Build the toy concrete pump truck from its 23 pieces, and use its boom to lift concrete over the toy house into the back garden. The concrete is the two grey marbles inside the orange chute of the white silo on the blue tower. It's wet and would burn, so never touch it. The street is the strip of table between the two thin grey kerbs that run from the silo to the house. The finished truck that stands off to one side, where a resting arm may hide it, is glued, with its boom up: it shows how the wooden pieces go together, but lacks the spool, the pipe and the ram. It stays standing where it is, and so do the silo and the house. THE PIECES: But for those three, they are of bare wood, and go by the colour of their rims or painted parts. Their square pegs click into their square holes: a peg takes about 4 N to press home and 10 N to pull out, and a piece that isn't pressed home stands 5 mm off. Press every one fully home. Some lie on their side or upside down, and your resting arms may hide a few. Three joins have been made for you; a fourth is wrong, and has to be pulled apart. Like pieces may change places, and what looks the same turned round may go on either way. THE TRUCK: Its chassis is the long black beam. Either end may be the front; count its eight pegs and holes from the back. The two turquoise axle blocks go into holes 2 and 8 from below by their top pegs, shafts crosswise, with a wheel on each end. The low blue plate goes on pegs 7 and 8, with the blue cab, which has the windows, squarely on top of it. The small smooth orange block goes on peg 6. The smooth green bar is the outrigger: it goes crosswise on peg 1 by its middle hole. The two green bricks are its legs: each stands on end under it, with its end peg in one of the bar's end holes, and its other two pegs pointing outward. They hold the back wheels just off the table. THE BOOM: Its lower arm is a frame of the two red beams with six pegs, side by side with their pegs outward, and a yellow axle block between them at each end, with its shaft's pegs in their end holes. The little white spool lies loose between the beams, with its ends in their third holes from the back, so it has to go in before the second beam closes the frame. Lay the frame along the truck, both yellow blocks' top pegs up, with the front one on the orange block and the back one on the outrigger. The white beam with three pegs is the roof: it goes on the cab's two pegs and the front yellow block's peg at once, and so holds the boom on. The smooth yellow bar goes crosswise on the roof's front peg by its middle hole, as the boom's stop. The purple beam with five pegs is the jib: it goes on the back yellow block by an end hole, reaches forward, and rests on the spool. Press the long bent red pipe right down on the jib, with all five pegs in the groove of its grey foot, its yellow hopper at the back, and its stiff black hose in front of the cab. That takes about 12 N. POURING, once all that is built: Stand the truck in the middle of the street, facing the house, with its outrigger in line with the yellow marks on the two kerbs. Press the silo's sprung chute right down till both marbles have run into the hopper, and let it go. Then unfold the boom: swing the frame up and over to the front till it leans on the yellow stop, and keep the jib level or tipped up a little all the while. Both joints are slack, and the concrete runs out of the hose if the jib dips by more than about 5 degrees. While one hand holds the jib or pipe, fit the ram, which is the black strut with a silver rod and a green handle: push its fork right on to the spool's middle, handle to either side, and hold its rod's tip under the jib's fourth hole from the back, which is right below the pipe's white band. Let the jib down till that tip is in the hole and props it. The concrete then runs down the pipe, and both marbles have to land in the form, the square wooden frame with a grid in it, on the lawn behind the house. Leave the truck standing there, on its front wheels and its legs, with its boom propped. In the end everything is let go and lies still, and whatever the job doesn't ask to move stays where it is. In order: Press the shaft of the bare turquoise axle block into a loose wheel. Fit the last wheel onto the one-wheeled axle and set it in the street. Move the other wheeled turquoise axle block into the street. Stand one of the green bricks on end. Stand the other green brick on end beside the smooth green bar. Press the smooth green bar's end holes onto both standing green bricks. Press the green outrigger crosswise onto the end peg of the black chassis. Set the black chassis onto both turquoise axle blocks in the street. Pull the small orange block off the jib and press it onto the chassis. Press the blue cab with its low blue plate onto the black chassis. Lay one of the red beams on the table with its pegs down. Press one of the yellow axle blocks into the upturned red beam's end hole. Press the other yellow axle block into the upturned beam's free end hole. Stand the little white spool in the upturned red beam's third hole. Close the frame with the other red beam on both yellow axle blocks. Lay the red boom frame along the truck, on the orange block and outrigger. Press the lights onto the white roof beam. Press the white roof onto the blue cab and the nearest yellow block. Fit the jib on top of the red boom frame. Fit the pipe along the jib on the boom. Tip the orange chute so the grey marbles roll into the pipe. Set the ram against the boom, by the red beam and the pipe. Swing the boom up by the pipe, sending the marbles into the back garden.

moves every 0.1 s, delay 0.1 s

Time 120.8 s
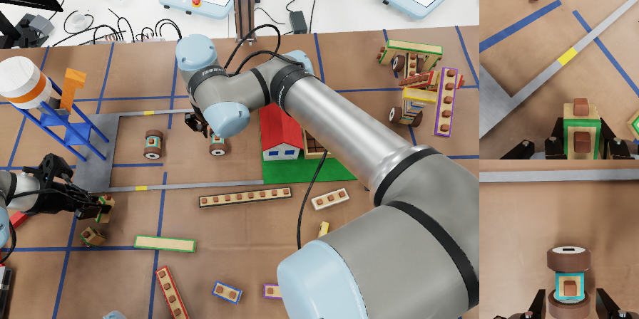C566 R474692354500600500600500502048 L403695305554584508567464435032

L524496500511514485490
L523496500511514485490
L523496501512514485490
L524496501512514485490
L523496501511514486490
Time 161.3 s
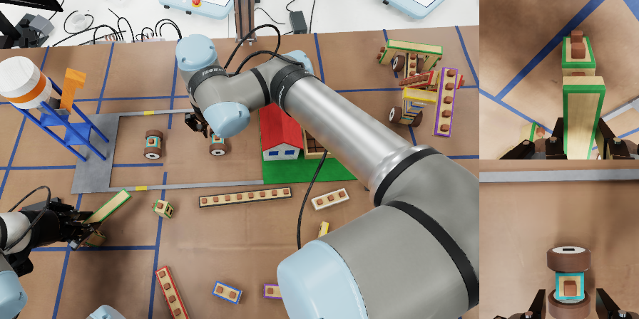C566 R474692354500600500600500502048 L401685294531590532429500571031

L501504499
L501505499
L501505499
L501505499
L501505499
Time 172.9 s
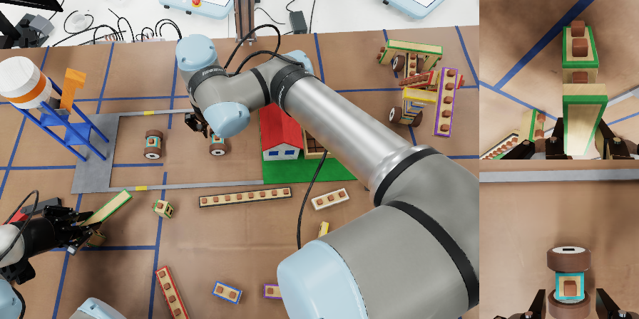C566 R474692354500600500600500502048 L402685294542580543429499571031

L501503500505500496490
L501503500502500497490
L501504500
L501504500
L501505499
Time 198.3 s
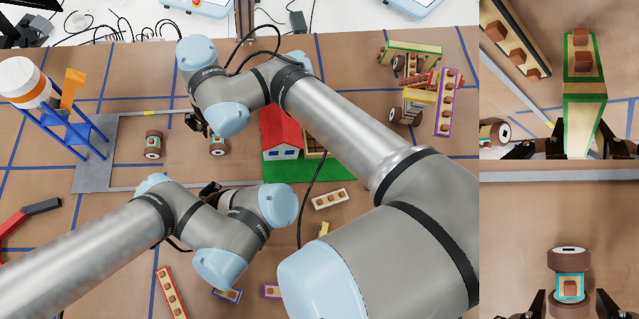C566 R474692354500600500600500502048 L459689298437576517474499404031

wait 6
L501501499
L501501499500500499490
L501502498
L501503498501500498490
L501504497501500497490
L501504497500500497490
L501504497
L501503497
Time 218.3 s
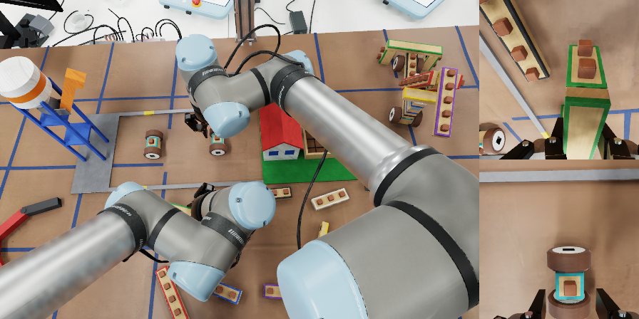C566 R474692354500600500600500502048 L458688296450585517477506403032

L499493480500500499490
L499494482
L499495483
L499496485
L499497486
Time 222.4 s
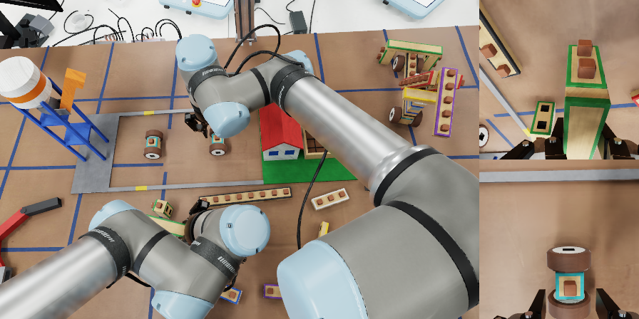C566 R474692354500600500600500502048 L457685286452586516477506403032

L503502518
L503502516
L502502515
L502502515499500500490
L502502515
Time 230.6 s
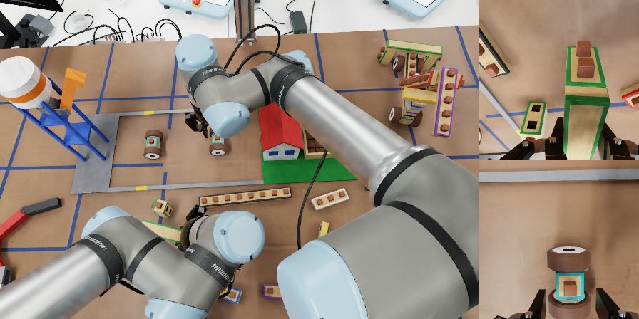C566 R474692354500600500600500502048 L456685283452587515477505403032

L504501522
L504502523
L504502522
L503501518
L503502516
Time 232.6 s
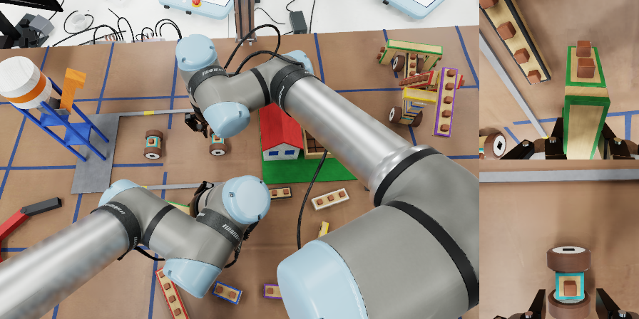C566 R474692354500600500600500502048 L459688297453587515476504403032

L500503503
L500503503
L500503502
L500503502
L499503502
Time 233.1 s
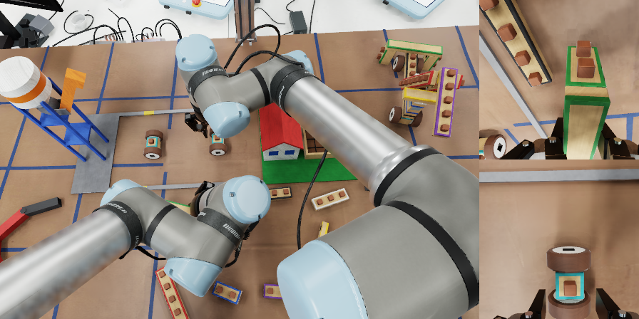C566 R474692354500600500600500502048 L459688297453587515476504403032

L499504502
L499504501
L499505501
L499504501
L499504501
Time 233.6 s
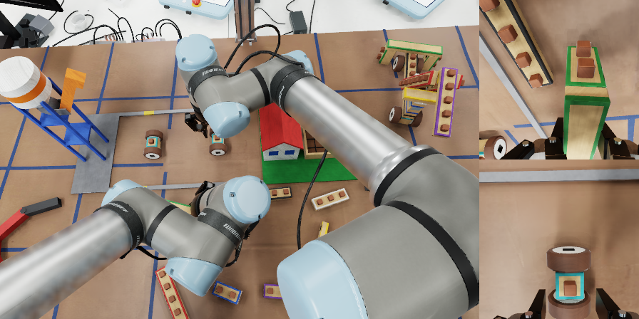C566 R474692354500600500600500502048 L459689298453587515476505403032

L499503501
L499503500
L499502500
L499502500
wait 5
L499501500
L500502500
L500503500
L500503500
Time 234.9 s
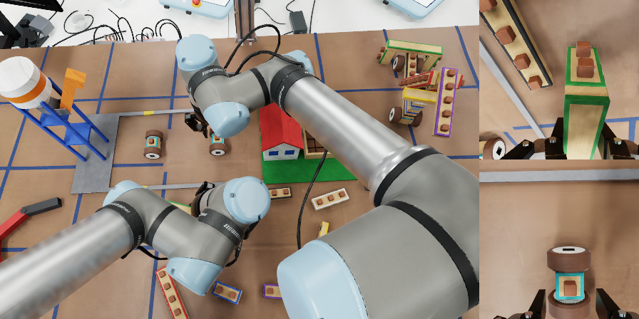C566 R474692354500600500600500502048 L459691298453587515476504403032

L500503500
L500503500
L500504500
L500504500
L500503500
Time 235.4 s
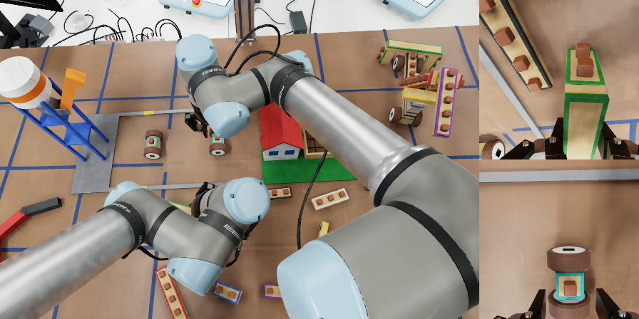C566 R474692354500600500600500502048 L459691298453587515476505403032

L500504499
L501504499
L501503499
L502503499
L501503498
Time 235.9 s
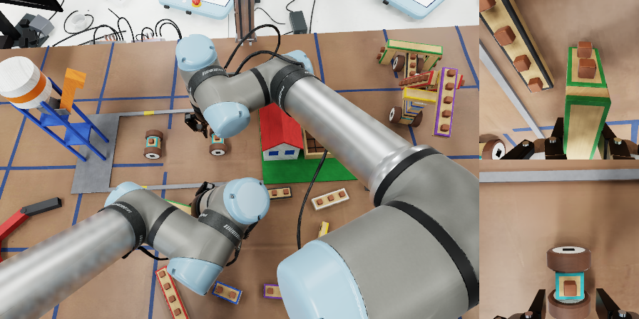C566 R474692354500600500600500502048 L459692298453587516476505403032

L501502498
L501502498
L500500500
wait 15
L501501499
L502501499500499499490
L502502498
L503502498500498498490
L503503498
L503503497
L503502497
L503502497
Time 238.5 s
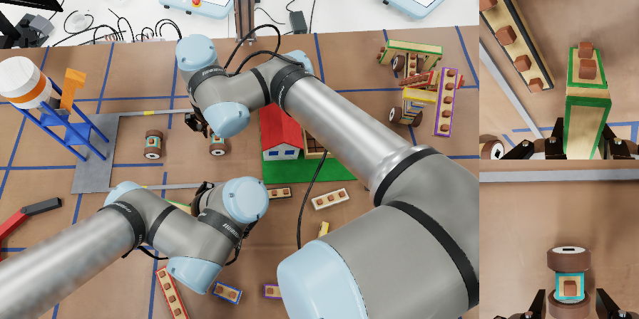C566 R474692354500600500600500502048 L459692298453587515478505403032

L503502498
L502502498
L502502498
L502502498
L502502498
L502502498
L502502498
L502502498
L501502498
L500502498
L500502498
L499502498
L498502498
L497502498
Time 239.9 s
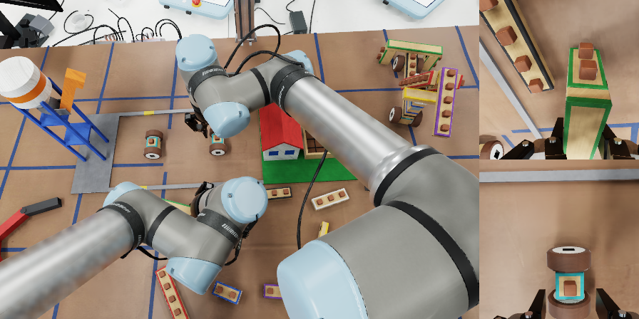C566 R474692354500600500600500502048 L459693298454587515478505403032

L497502498
L497502498
L500500500
hold
L502495499
L504491499
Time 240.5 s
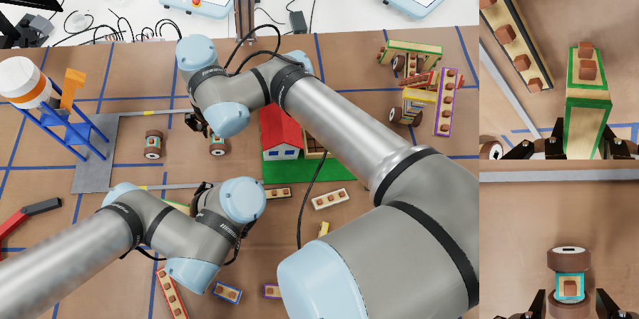C566 R474692354500600500600500502048 L458693298454588515478505403032

L504490499
L504490500
L504492500
L503495501
L503496501
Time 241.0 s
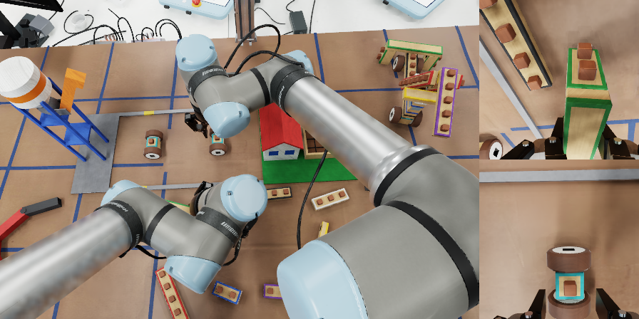C566 R474692354500600500600500502048 L458691298454588514478504402032

L502497501
L502497501
L502497501
L502498500
hold
hold
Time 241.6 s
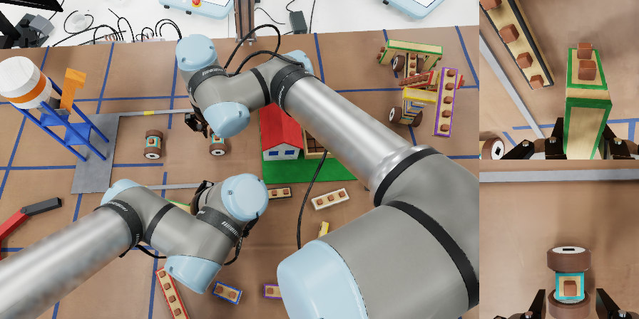C566 R474692354500600500600500502048 L459690298454588515478505403032

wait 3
L499501500
hold
L499503500
L499504500
L499504500
L499504500
L499504500
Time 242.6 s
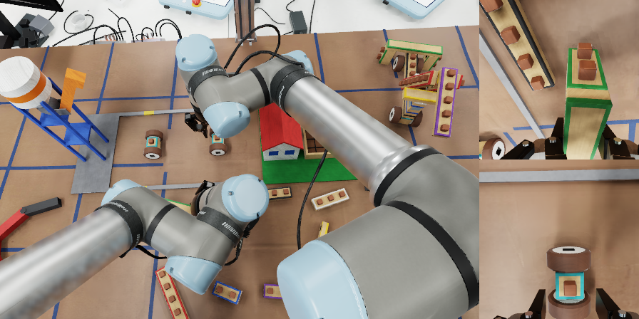C566 R474692354500600500600500502048 L459690298454588515478505403032

L499504500
L499504500
L499503500
L499502499
hold
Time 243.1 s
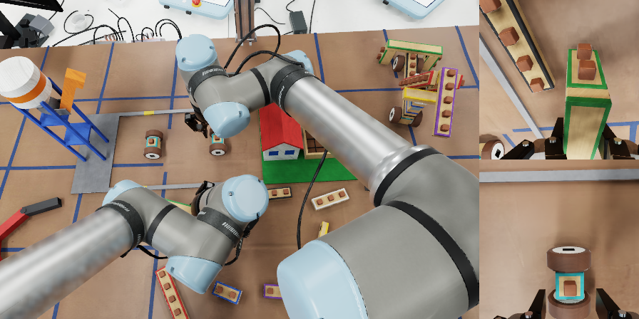C566 R474692354500600500600500502048 L459691298454588515478505403032

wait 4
L500500500
L500501500
hold
hold
L500501500501500500516
L500501500501500500516
L501500500501500500516
L501500500500500500516
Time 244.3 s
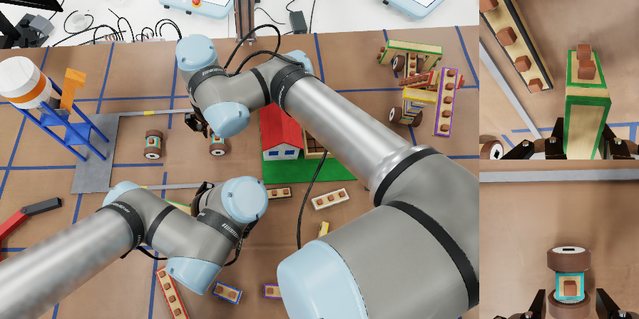C566 R474692354500600500600500502048 L459692298454588515478505403033

L501500500500500500515
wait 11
L502496499
L504491499
L509482497500501500500
L514473496500502500500
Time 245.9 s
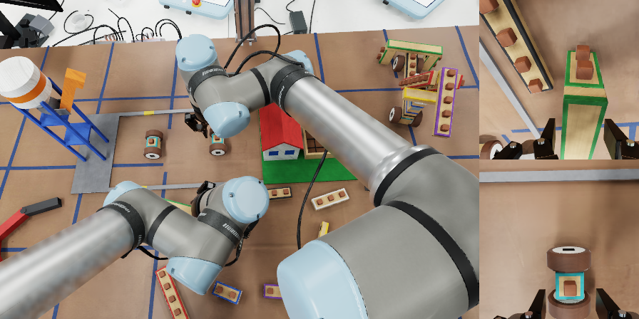C566 R474692354500600500600500502048 L459691298454588515478505403048

L513472497498507499500
L511473497496512498500
L506480499494519497500
L501486500492524496500
L498491501491528495500
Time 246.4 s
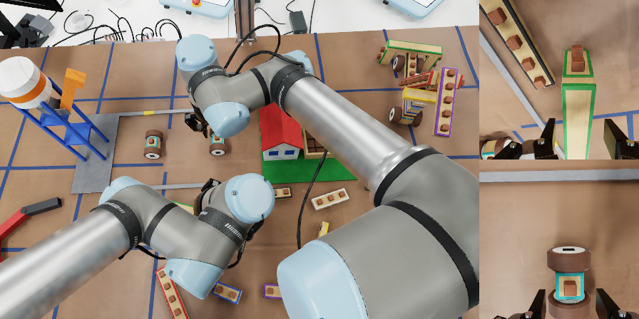C566 R474692354500600500600500502048 L463684297457589516469503405048

L494494501491530495500
L494496502491531495500
L493496502491532495500
L493496502491532495500
L493496502490532495500
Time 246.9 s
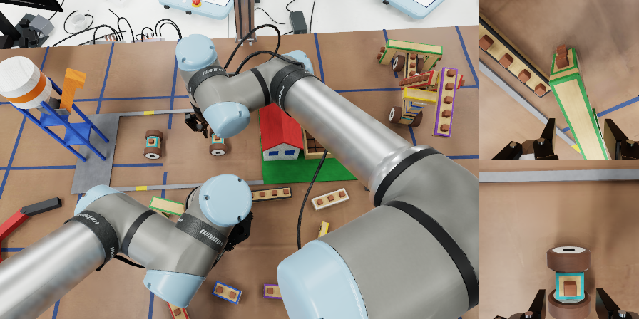C566 R474692354500600500600500502048 L462682297467592519442496419048

L493497501490532495500
L493497501490532495500
L493497501490531495500
L493497501490531495500
L493497501491531495500
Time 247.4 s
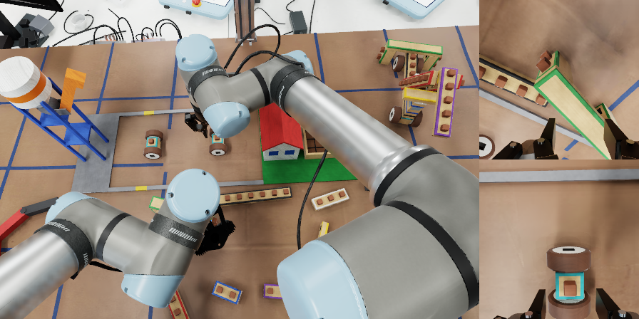C566 R474692354500600500600500502048 L460681298478596518418492443048

L493496501491532495500
L493496501491532495500
L493496501490532495500
L493497501490532495500
L493497501490531495500
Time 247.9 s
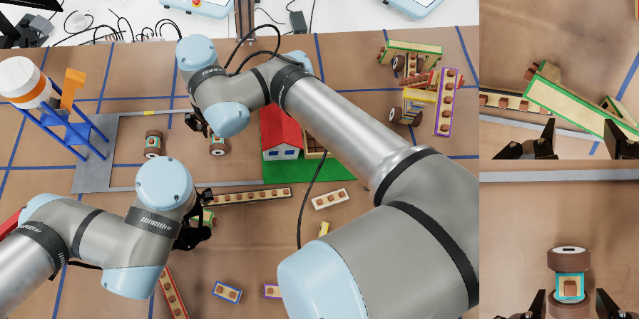C566 R474692354500600500600500502048 L458680298488598514404492474048

L493496502490531495500
L493496502490531495500
L493496502491532495500
L493496502492532495500
L493496502494532495500
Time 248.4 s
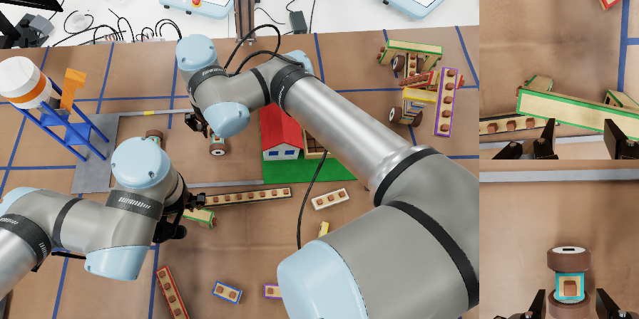C566 R474692354500600500600500502048 L456680299496600505400496508048

L493496502496532495500
L493496502499532495500
L493496502501533495500
L493497502502533494500
L493498501503533494500
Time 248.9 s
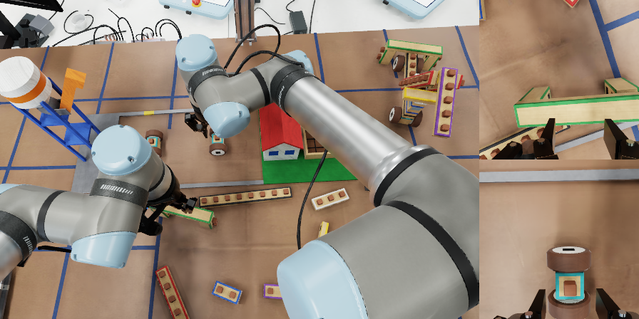C566 R474692354500600500600500502048 L454679300503600502409502541048

L492498502503533494500
L492498502503533495500
L492498502503533495500
L492498501504533495500
L493498501504533495500
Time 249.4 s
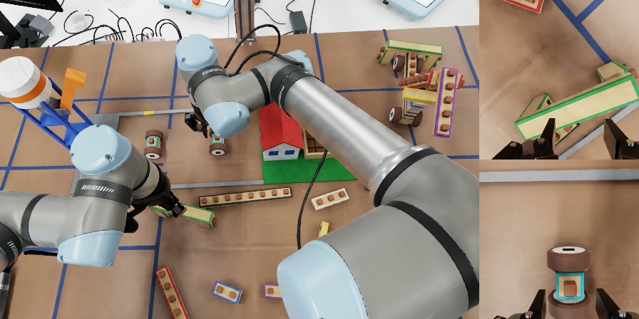C566 R474692354500600500600500502048 L452678300509600502428505570048

L493498501504533494500
L493498501503533494500
L493498501503532494500
L494498500502525496500
L494498501502523496500
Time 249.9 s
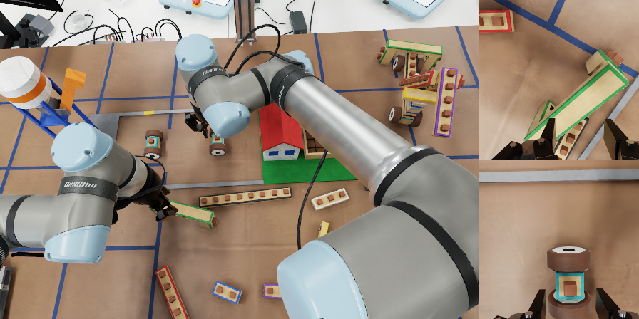C566 R474692354500600500600500502048 L450678301516599501457506590048

L494498501503522497500
L495498502502520497500
L495498502503520497500
L495498502502520497500
L496498501502519497500
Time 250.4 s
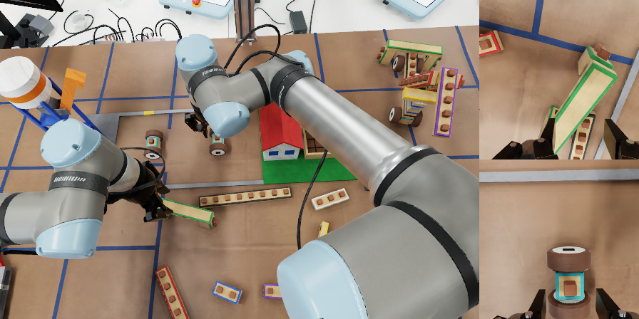C566 R474692354500600500600500502048 L448677301520598499479505598048

L496499501502516497500
L496499501501515497500
L496499501501515497500
L496499501501515497500
L496499501502516497500
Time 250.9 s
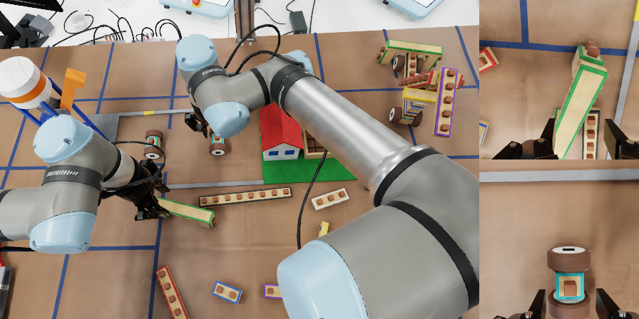C566 R474692354500600500600500502048 L447677301522597497496504600048

L496499501502516497500
L496499501502517497500
L496499501502517498500
L497499501502515498500
L497499501501514498500
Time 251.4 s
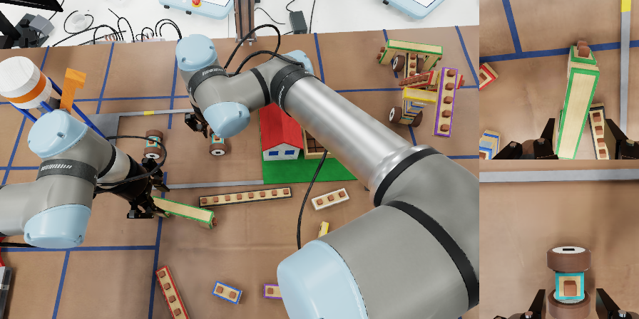C566 R474692354500600500600500502048 L446677302525597495514502599048

L497499501501513498500
L497499501501509498500
L498499500501506499500
L499499500500503499500
hold
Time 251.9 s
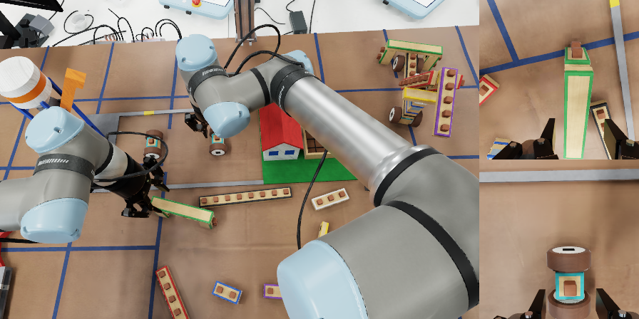C566 R474692354500600500600500502048 L445676302526596493525500597048

hold
hold
hold
hold
hold
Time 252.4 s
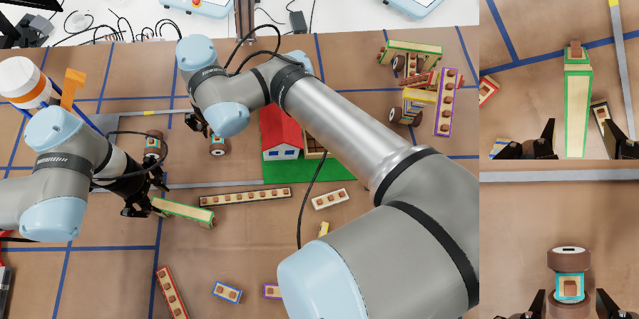C566 R474692354500600500600500502048 L445676302526596493526500597048

L501503500
L501506500
L502510500
L503513499
L504515498
L505515498
L505514498
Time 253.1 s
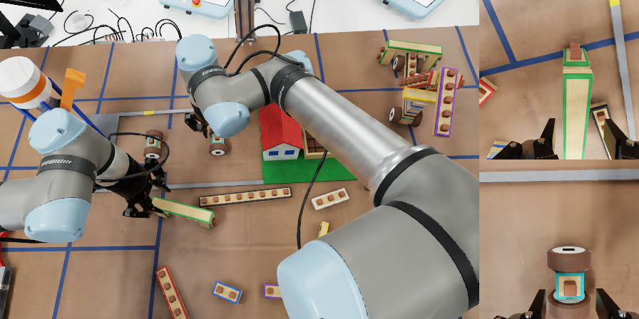C566 R474692354500600500600500502048 L445679302526596493526500597048

L505513498
L504512498
L504511498
L503511498
L503510498
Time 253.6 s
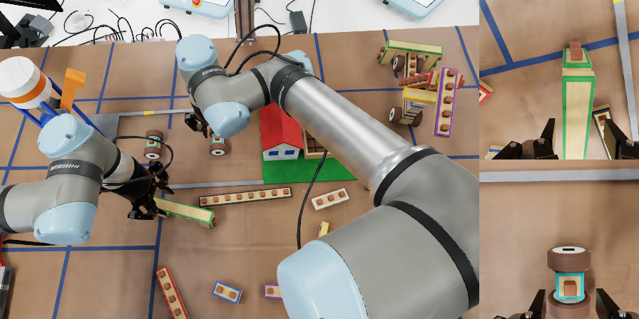C566 R474692354500600500600500502048 L446682302526596493526500597048

L503508498
L503507498
L503507498
L502507498
L502506498
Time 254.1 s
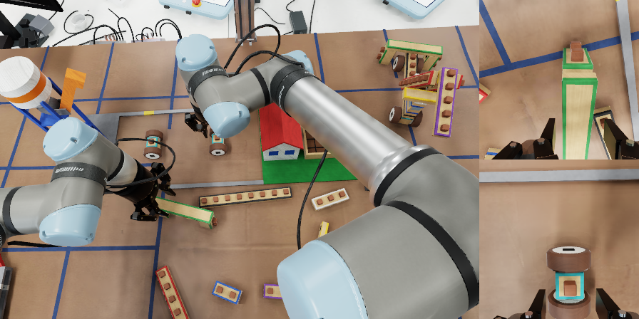C566 R474692354500600500600500502048 L447684302526596493526500597048

L502506498
L502505498
L502505498
L502505498
L502505498
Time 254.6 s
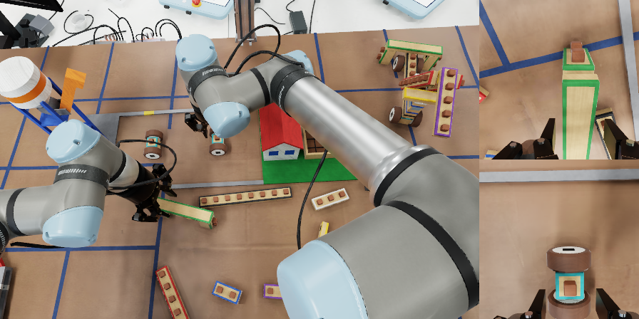C566 R474692354500600500600500502048 L447686302526596493526500597048

L502505499
L502505499
L502505499
L502505498
L502505498
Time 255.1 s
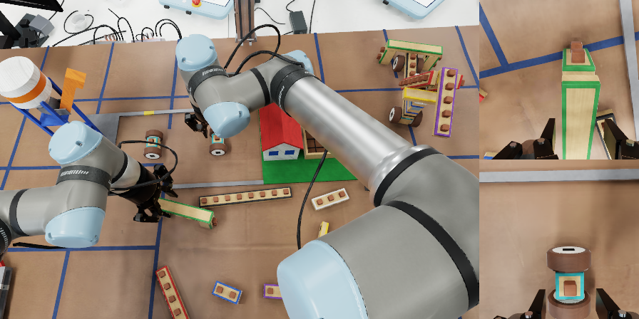C566 R474692354500600500600500502048 L448687302526596493526500597048

L502504498
L502503498
L502502498
L501501499
L501501499500500500460
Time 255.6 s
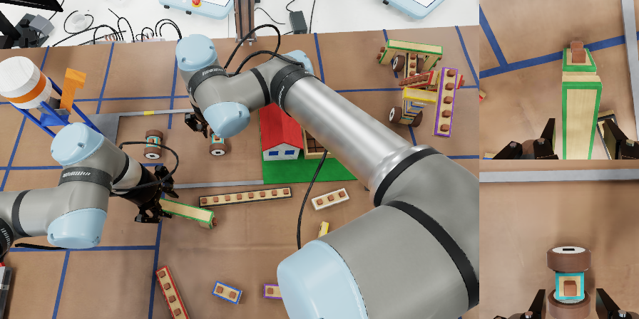C566 R474692354500600500600500502048 L448688301526596493526500597048

L501501499500500500460
L500500499500500500460
hold
L500500500500500500465
L500500500500500500469
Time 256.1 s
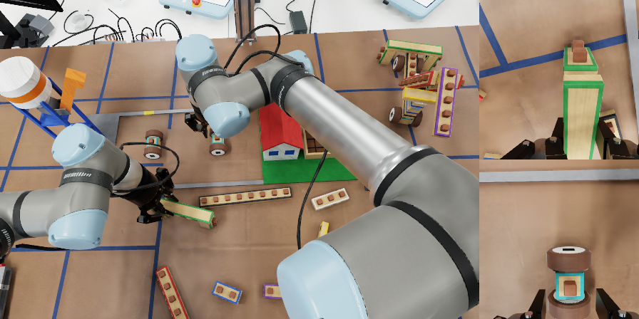C566 R474692354500600500600500502048 L448688301526596493526500597031

L500500500500500500469
L500499500500500500469
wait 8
L500499501
L499498501
L499496501500500498490
L499494501500501497490
L498494501499501495490
L497494501499501494490
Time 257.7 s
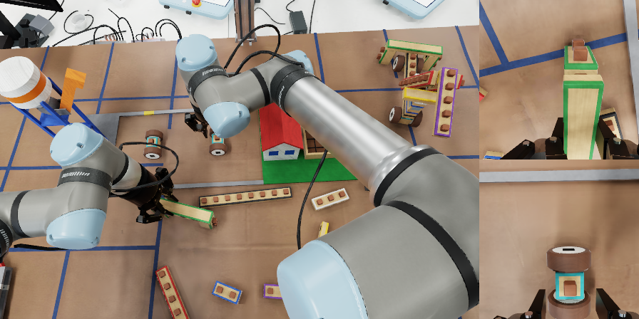C566 R474692354500600500600500502048 L448687301527596492526500597031

L497496501498501494490
L498498501499500495490
L498500501499500497490
L499502500
L499503500
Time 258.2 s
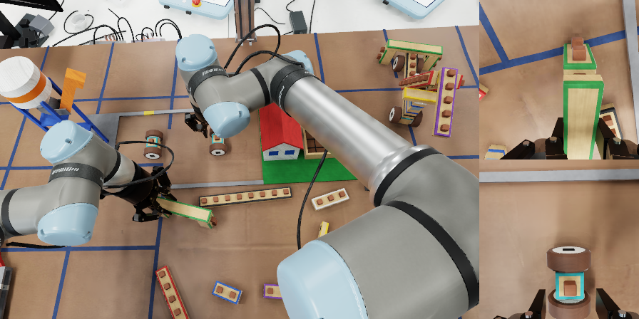C566 R474692354500600500600500502048 L448686301532594491527500596031

L499503500
L499502500
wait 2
L500502500
hold
L500502499
L500502499
L500502499
L500503499
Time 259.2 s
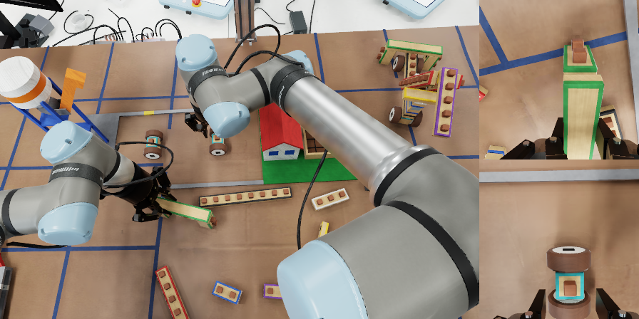C566 R474692354500600500600500502048 L447687301533594491527500596031

L501503499
L501503500
L500503500
L500502500
L500502500
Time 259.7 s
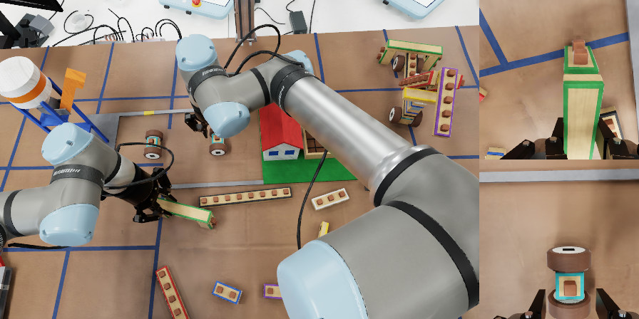C566 R474692354500600500600500502048 L447688301533594491527500596031

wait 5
L500501500
L500502500
hold
L501503500
L501503500
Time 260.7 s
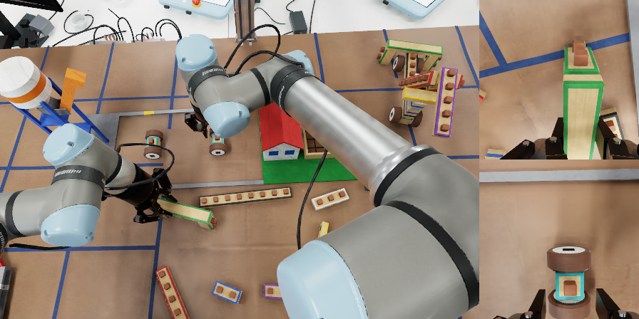C566 R474692354500600500600500502048 L447689301533594491527500596031

L501503500
L501504500
L501504499
L500504499
L500503499
